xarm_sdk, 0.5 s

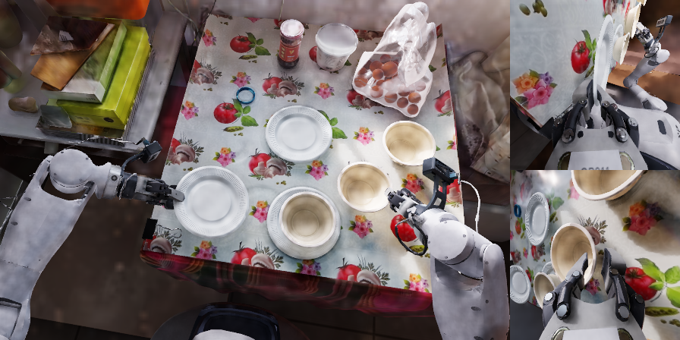R 501 -295 54, 65 26 -72, -14 -88 -45, 24. L 402 207 62, 9 -87 -49, 4 -48 87, 2. Camera 181 -11 845, 38 7 -92, 17 -99 0
right.set_servo_cartesian([501.4, -295.1, 53.9, -147.8, -32.3, -27.8])
right.set_gripper_position(160)
left.set_servo_cartesian([401.7, 207.3, 62.0, 119.1, -0.3, 5.9])
left.set_gripper_position(11)

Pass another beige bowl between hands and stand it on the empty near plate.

right.set_servo_cartesian([501.7, -287.7, 41.4, -147.6, -32.3, -27.9])
right.set_gripper_position(18)
left.set_servo_cartesian([394.6, 206.2, 24.8, 119.0, -0.1, 5.9])
left.set_gripper_position(158)
